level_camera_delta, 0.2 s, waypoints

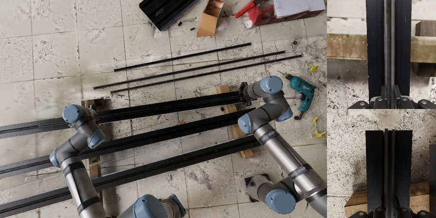R 437 1078 172, -3 100 0, 15 0 -99, 14. L -368 1058 50, -2 100 -1, -15 0 99, 14. Camera 1198, 0 100 9, 100 0 0

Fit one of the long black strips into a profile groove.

R501504499500500500486 L500502500500500500486
